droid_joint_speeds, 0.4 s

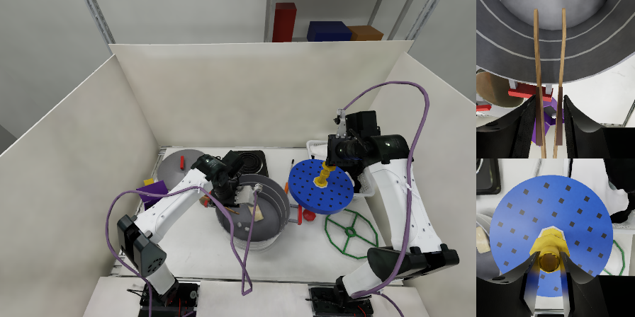R joints 7 94 118 -72 5 5, 376 -271 343, 66 0 -75, 1 -100 0, 23. L joints -38 98 101 -82 3 58, 273 125 220, 11 -15 -98, -99 10 -13, 28. Camera -75 35 873, 65 4 -76, 3 -100 -2

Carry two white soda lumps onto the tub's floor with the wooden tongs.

[0.00, 0.00, 0.00, 0.00, 0.00, 0.00, 1.00, 0.41, -0.38, -0.16, 0.02, 0.16, 0.12, 0.70]
